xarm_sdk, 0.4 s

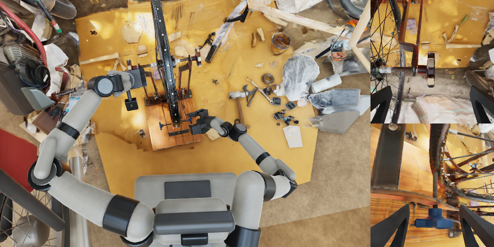R 446 -19 171, 28 80 -53, 76 15 63, 57. L 523 223 446, 52 8 -85, -17 99 -1, 89. Camera 23 24 1359, 32 -2 -95, -2 -100 1
right.set_servo_cartesian([445.9, -19.2, 171.0, 130.3, -34.3, 134.9])
right.set_gripper_position(537)
left.set_servo_cartesian([522.9, 222.6, 445.5, -179.3, 31.8, -169.8])
left.set_gripper_position(842)

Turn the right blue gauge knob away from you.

right.set_servo_cartesian([451.8, -20.3, 176.6, 129.0, -34.0, 135.0])
right.set_gripper_position(543)
left.set_gripper_position(850)
